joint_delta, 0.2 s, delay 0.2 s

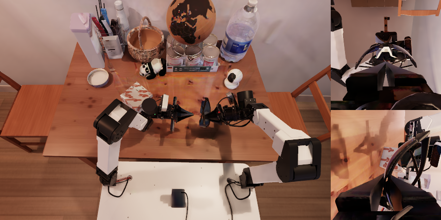R joints 6 83 48 -32 -61 26, 253 -114 165, 6 90 -42, 6 42 91, 7. L joints -35 112 41 81 61 -8, 258 -49 178, -7 -100 7, 100 -7 1, 0. Camera -138 40 942, 48 3 -88, 4 -100 -1

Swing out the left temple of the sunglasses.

R500498503504488497493 L500504499493502500500
